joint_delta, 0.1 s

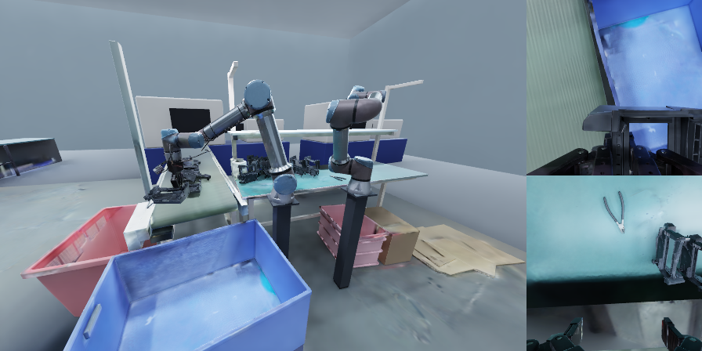R joints 44 -125 111 -95 -70 -41, 378 -349 428, 48 1 -88, 1 100 2, 88. L joints 164 -72 102 -120 -90 -12, 25 863 118, -1 -1 -100, -100 6 1, 18. Camera -900 611 473, 93 -22 -30, -23 -97 0

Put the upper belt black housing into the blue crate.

L616567443486501586482
